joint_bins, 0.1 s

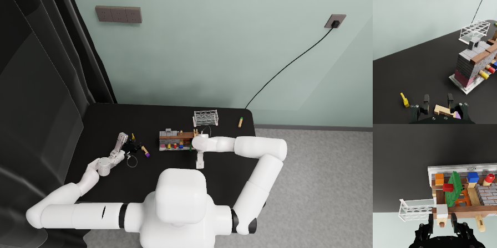R joints 116 28 -125 -108 -22 -6 55, 473 -83 172, 50 5 -87, -8 100 1, 32. L joints 6 83 26 -113 -66 -2 0, 455 273 140, 78 -45 -42, -50 -87 0, 35. Camera -137 -11 1309, 53 0 -85, 3 -100 3

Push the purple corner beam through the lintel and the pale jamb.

128 128 128 128 128 128 128 118 128 128 128 128 128 128 128 129
